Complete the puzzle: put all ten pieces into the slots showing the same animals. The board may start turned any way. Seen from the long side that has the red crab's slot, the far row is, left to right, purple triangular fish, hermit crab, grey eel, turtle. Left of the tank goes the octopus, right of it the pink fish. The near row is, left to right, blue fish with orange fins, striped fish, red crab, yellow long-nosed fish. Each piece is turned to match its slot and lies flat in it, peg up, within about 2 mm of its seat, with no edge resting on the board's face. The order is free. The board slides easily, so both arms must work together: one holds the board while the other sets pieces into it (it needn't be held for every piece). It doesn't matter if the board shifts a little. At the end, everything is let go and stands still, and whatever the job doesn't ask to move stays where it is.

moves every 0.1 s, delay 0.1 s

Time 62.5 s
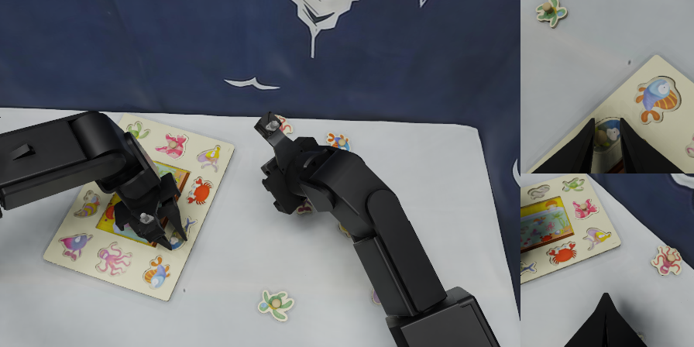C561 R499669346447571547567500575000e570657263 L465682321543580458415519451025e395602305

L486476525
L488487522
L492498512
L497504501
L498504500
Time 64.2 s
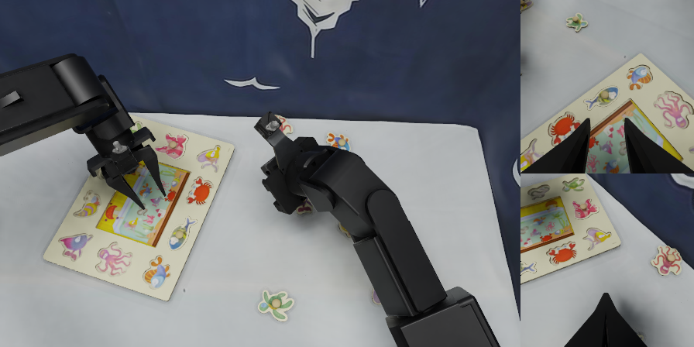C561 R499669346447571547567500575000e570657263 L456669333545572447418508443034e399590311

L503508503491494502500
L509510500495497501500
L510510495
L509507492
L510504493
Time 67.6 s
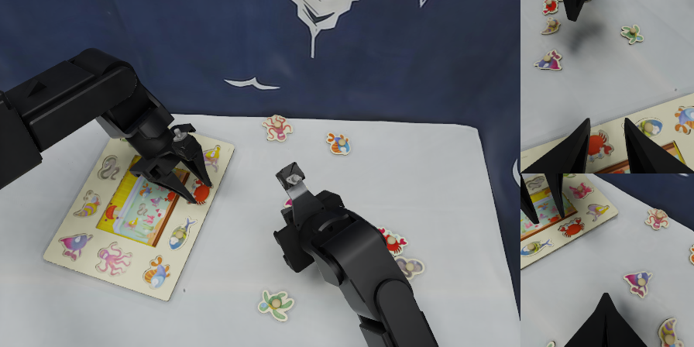C561 R507667324460571558582499557000e570664238 L476669336559570459443500418034e404602311

R508498476501506501500 L512503507499491499500e503505500
R512497474502509501500 L515504511500488502500e504502502
R510503460499509501500 L514507510500489504500
R504502474499505501500 L508505507498492501500
R501498479500504503500 L514509506499491502500
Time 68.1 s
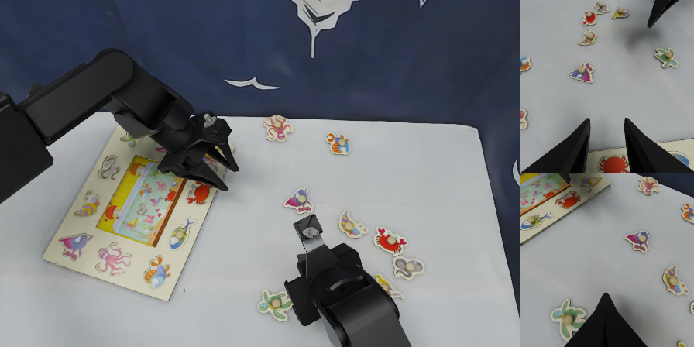C561 R513670307469572562589499546000e569663217 L488666340567568470458501409034e406606310

R506498478502507502500 L523508510499485502500
R504502476499505501500 L518508504499491502500
R499502487 L519511497499495500500
R498494503 L521513501500494501500
R498495503 L523513496498495500500
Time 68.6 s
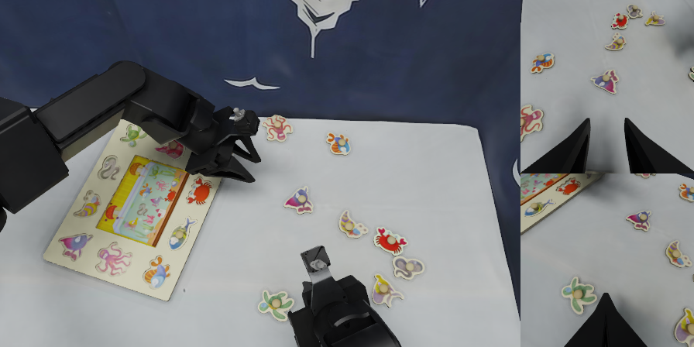C561 R514671300472572564591500540000e568662207 L498669345571569484477501403034e410610310

R498495503 L517510496499497500500
R498495503 L510510496
R499496502 L507512496
L507513496
L504514497
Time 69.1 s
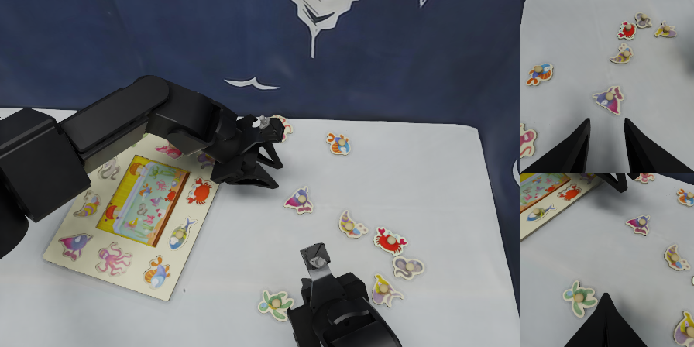C561 R514669301472571565592500540000e567662207 L505671344572568485480501402034e414613311

L499513500
L499512501
L500513500
L502513499
L501513498
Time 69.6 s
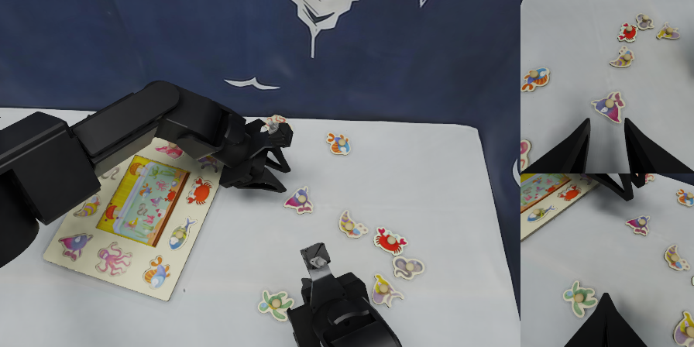C561 R514669301472571565592500540000e567662207 L509673343573567485480501402034e416615311

L497512499
L495510500
L494510501
L495510500
L495509500
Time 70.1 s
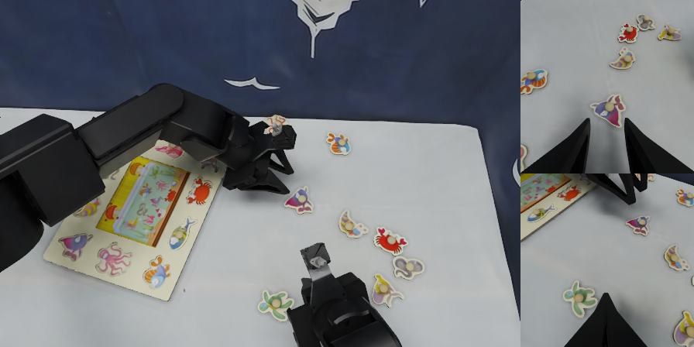C561 R514669301472571565592500540000e567662207 L509674343573567486480501402034e417615311

L497507498
L497505499
L498503500
L498502501
hold
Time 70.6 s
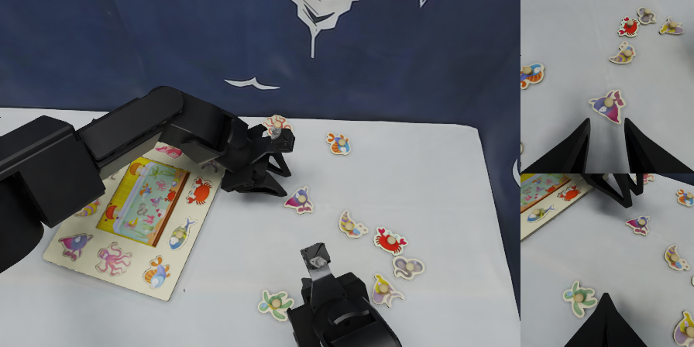C561 R514669301472571565592500540000e567662207 L508675343572568486480500402034e418616311

hold
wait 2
L508506498
L514511496
L519512493
L513507495
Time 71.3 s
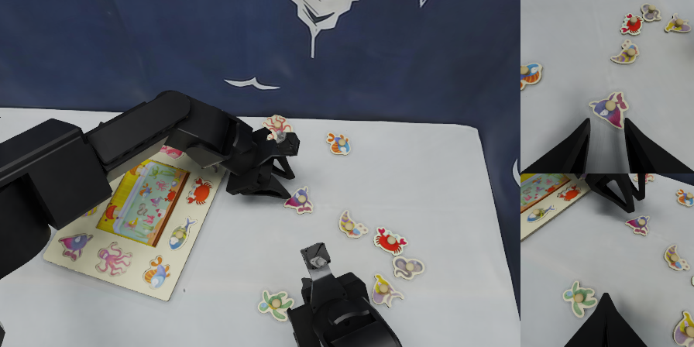C561 R514669301472571565592500540000e567662207 L511678343571569486480500402034e420617311

L508505499
L506505501
L508506498
L509505497
L505503498
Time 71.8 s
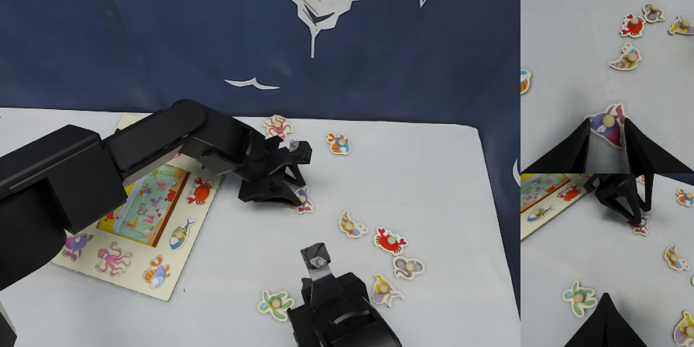C561 R514669301472571565592500540000e567662207 L515682341571568485480500402034e424619311

L504504500
L504505500
L505505498
L504504498
L502503499
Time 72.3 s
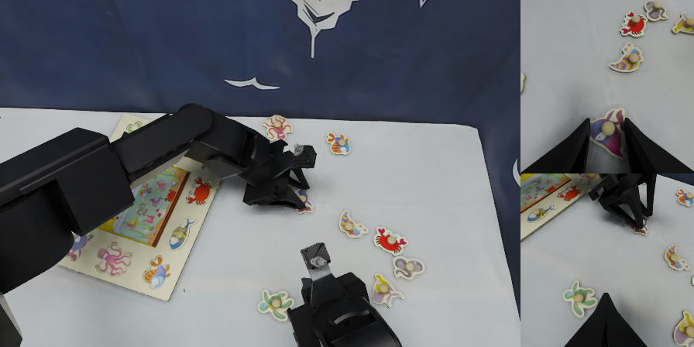C561 R514669301472571565592500540000e567662207 L517683341571569486480500402034e426620311

L501502500
hold
L502500499500500500466
L502500499500500500466
L502500498500500500481
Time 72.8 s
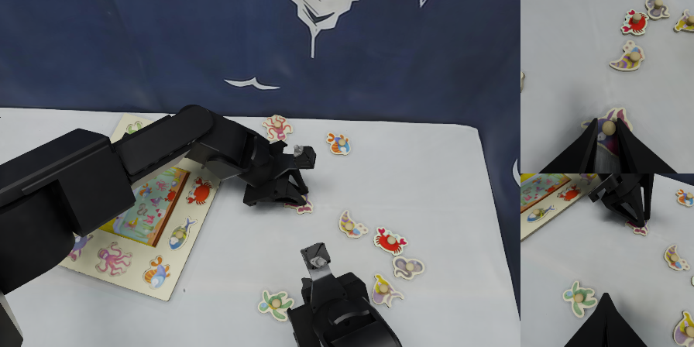C561 R514669301472571565592500540000e567662207 L517684341571569486481500402015e426620311

L502500498500501500489
L502500498500501500489
L502500499500500500489
hold
hold
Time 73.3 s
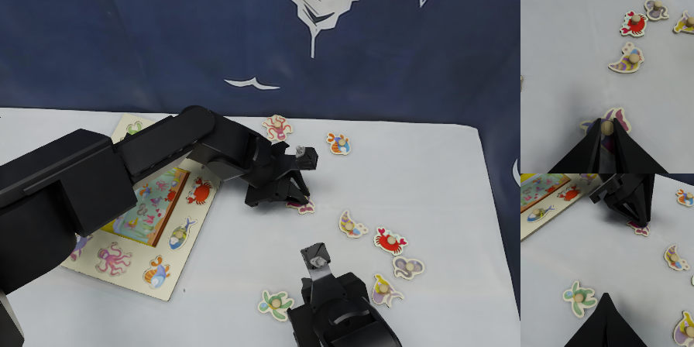C561 R514669301472571565592500540000e567662207 L517684341571569486480500402012e426620311

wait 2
L499492500
L499484500
L486478501501502499490
L471476503502504500490
L472479509
R494497504501498500500 L473480511503503500490
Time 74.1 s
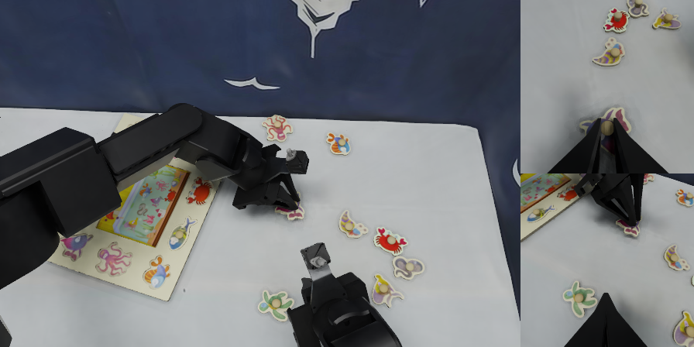C561 R514669301472571565592500540000e567662208 L511681338568571482476498403012e421618310

R489494509501497500500 L472481504503507499490
R485491513501496500500 L463485507505506501490
R488494508501496501500 L471488510504502501490
R482501511500493501500 L474489508503503501490
R475507515499490500500 L472487503503507500490
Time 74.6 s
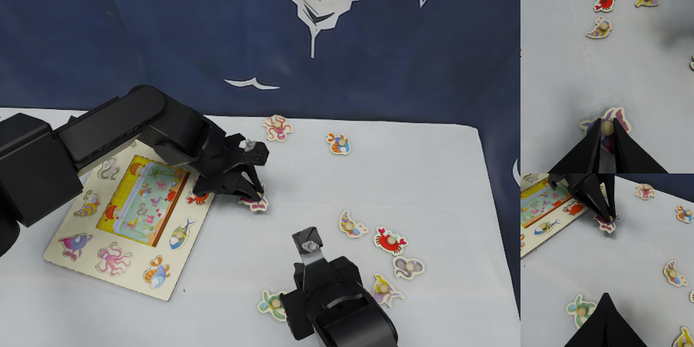C561 R509666305467569565589500545000e565664216 L497677338566572477467500406012e411613309

R471506523500489499500 L462486506504506501490
R481506514499493500500 L471489509504502502490
R480509513499493500500 L474489506503502501490
R474512515499490500500 L472489501503506500490
R468510523499488500500 L461489504504506501490
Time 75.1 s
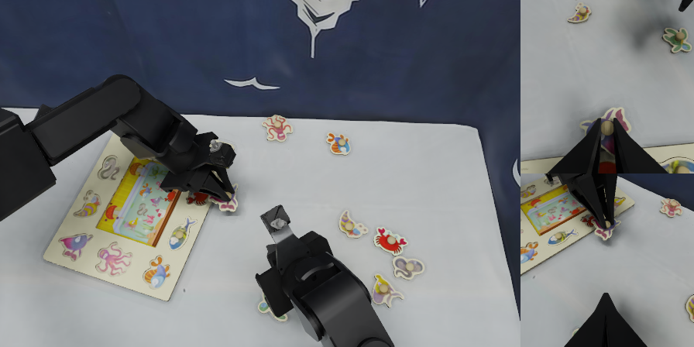C561 R500667313459568561583500556000e563666227 L484676338563573473459502409012e405609308

R480508515499493499500 L471490507503502502490
R481510514499493499500 L475490504503503502490
R474514515499490500500 L473490500503507500490
R469513524499489500500 L461490502504506502490
R481509515499494499500 L471491504503502502490e486476499
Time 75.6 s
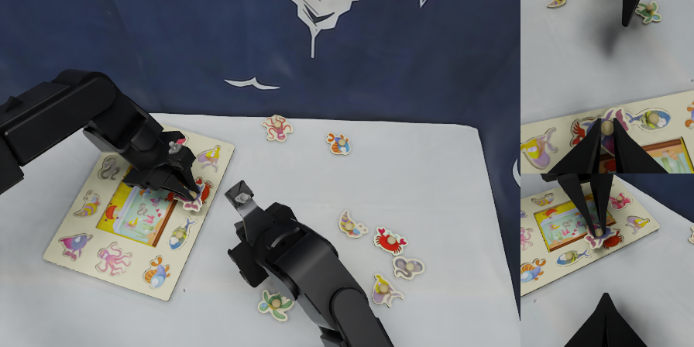C561 R488669323449567554573500569000e561666241 L469675338559575470450504413012e398604307

R482512512499494499500 L474491502503503501490e488476499
R475516514498490499500 L470491499502507501490
R470516522498488499500 L460492500503506502490
R481510516499493499500 L471493503503503502490
R486517510498494499500 L474492501502503501490
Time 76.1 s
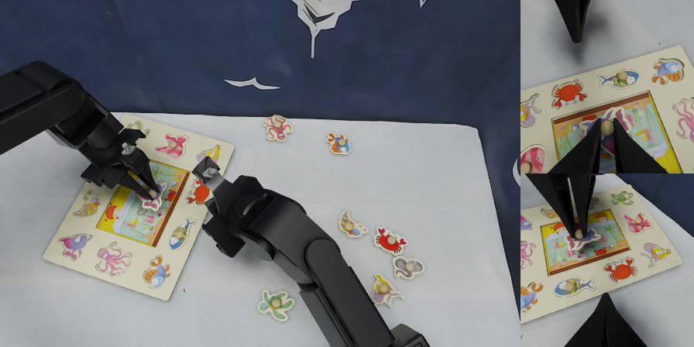C561 R476671334441566547562499578000e557663257 L452674337554578468444506417012e391594305

R482523509498492500500 L471492500503506501490
R480525516498491498500 L460492500504506502490
R487516512499494499500 L470492502503503502490
R497516503 L474493500502503502490
R503518495 L472493499503507500490
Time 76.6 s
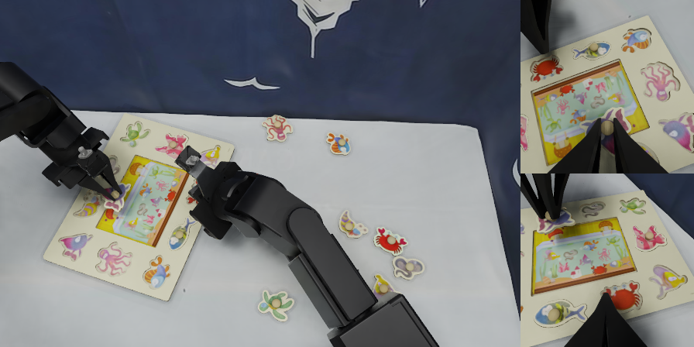C561 R470677339436565542554499584000e555660265 L440674337551579466437508423012e386589303

R506521493497500498500 L460493499503506501490
R506519493497500497500 L469494501502502502490
R505518494498499498500 L473497498503502502490
R507518495 L473498496504505501490
R509520494498500497500 L467498493502503501490
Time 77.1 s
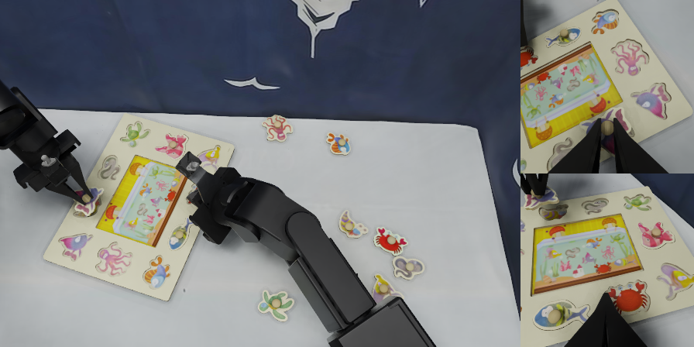C561 R469679338435564541553500585000e555661264 L427675335546581464429510431012e383586300

R510519494498500496500 L477496497
R508515495498500497500 L494499496
R507512497 L502501494
R507512497 L504500490
R507512497 L503501488
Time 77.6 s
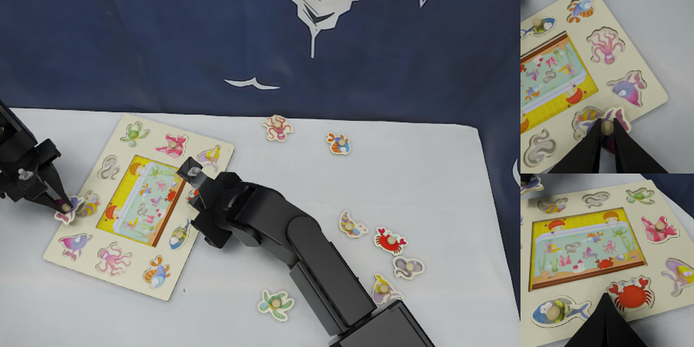C561 R470681337435565541553500585000e555661263 L421677331544583465427510433012e379585297

R507512497 L503501490
R506509498 L504500493
R503505498 L504498496
L503497497
L503497496
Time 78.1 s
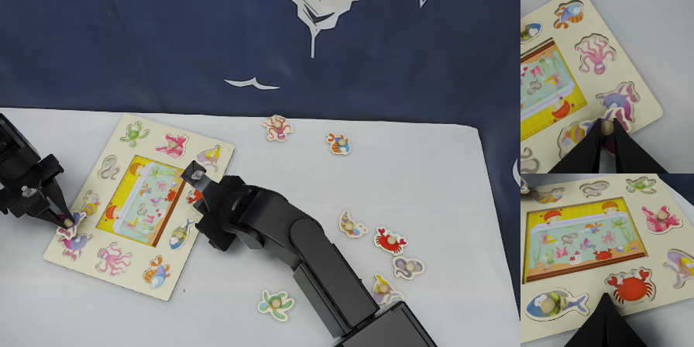C561 R471684337437566540553500585000e556661263 L422680327543583464426509433012e378587296

L503498495
L503497497
L502496500
L501495502
L501495502
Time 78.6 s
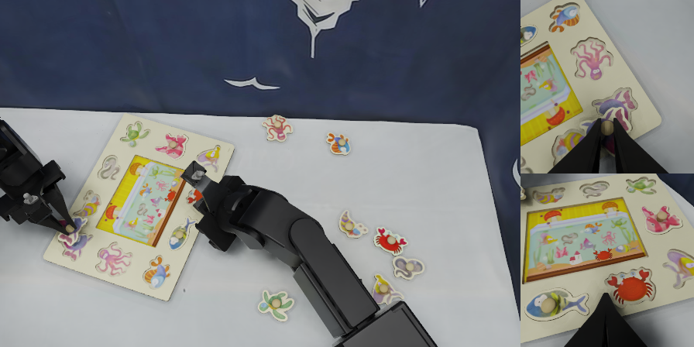C561 R471684337436566540553500585000e557661263 L422681325543582463426509433012e377587295

L501495502
L501494502
L500496501
L500497501
L501498501
L501498502
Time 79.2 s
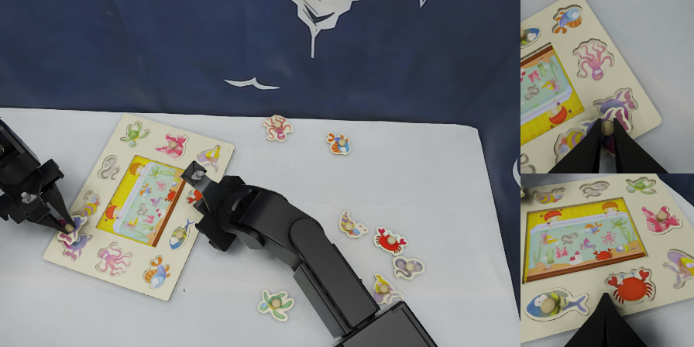C561 R471684337436566540553500585000e557661263 L422680325545582464427510432012e377587294

L500498501
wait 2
L501501498
L502502495
L502503493500501500490
L502504492
